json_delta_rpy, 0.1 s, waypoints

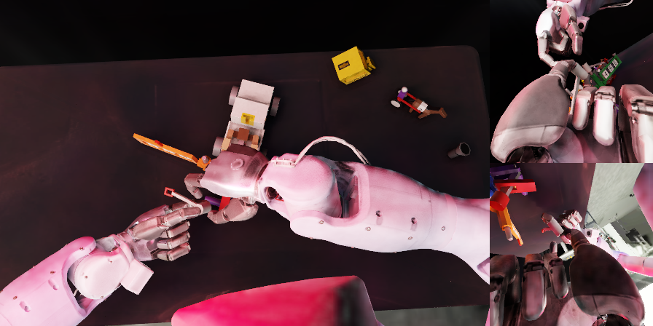R 330 80 204, -19 40 -90, -89 -46 -2, 29, tips -52 -69 199, -48 -106 199, -28 -75 101, -8 -76 93, 11 -84 84. L 321 93 169, 8 -91 42, 16 -40 -90, 31, tips -49 75 196, -47 116 195, -28 79 97, -7 80 91, 12 87 82. Camera 240 24 946, 20 -2 -98, -11 -99 0

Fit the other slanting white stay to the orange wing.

{"right": {"position": {"x": -1.0, "y": 3.9, "z": -7.1}, "rotation": {"roll": -0.4, "pitch": -0.1, "yaw": -1.8}, "grip": 0.33, "thumb": {"thumb_x": 0.0, "thumb_y": -0.1, "thumb_z": 0.0}, "index": {"index_x": 0.4, "index_y": 1.0, "index_z": -0.4}}, "left": {"position": {"x": -0.3, "y": 0.1, "z": -0.1}, "rotation": {"roll": 0.0, "pitch": 0.0, "yaw": -0.1}, "grip": 0.00, "thumb": {"thumb_x": 0.0, "thumb_y": -0.1, "thumb_z": 0.0}, "index": {"index_x": 0.0, "index_y": 0.1, "index_z": 0.0}, "middle": {"middle_x": -0.1, "middle_y": 0.2, "middle_z": -0.2}, "ring": {"ring_x": 0.0, "ring_y": -0.1, "ring_z": 0.1}}}
